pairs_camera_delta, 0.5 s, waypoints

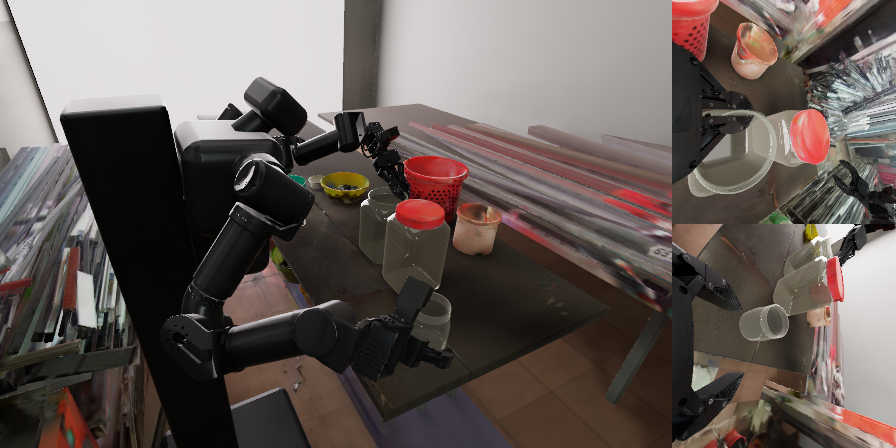R 200 254 816, 53 21 82, 74 35 -57, 103. L 232 -96 1257, 43 89 -15, -88 37 -29, 8. Camera 762, 1 -87 -50

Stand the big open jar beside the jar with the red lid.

L: position x=+0 y=+15 z=+4 rotation rx=-0.1 ry=-0.6 rz=+0.3 grip=+39
